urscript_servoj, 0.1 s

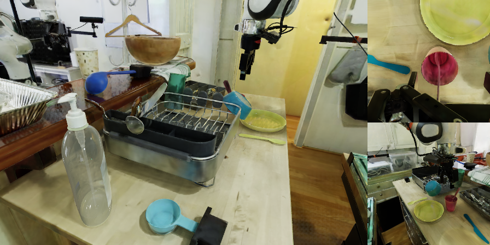R joints -24 9 -4 -116 -2 127 -25, 512 -287 171, 0 -5 -100, 5 100 -5, 84. Camera 392 585 378, 37 -81 -45, -91 -42 2
servoj([-0.4235, 0.1525, -0.0769, -2.0266, -0.0341, 2.2149, -0.4359])
rq_move(0)

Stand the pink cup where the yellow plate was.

servoj([-0.4389, 0.2088, -0.0738, -1.9425, 0.0134, 2.1765, -0.4745])
